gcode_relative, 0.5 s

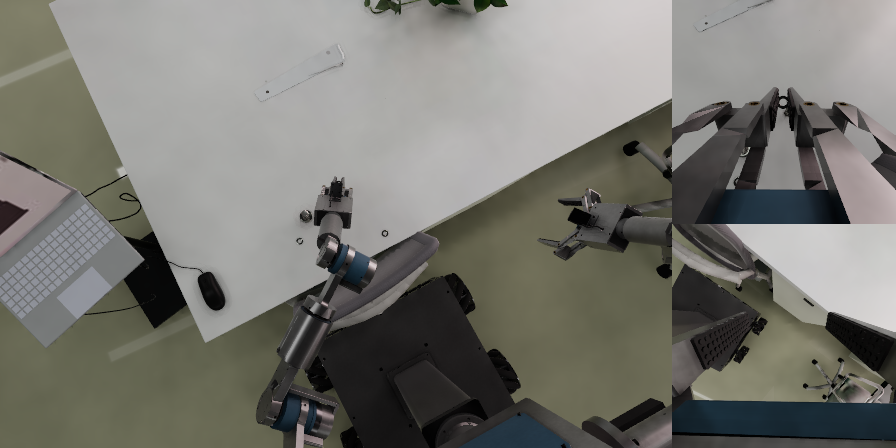R 347 -414 231, 25 3 -97, 57 -81 12, 93. L 680 -37 122, 49 -32 -81, -55 -84 1, 12. Camera 440 86 1205, 13 -6 -99, -46 -89 -1

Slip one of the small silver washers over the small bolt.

T2 G91 G1 X-3.0 Y-8.8 Z-18.1 A-0.1 B0.0 C-0.3 S6.0
